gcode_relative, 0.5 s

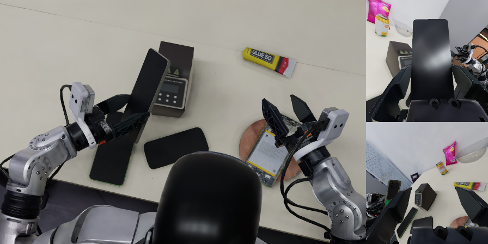R 308 -84 192, 77 63 1, 52 -63 -58, 82. L 243 176 178, 70 -71 -7, -58 -62 53, 74. Camera -68 12 955, 36 9 -93, 23 -97 0

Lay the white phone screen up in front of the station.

T1 G91 G1 X-1.6 Y-7.5 Z-26.4 A-8.3 B5.9 C-7.8 S82.6
T2 G91 G1 X-13.7 Y37.9 Z-19.9 A8.2 B5.4 C5.5 S33.6
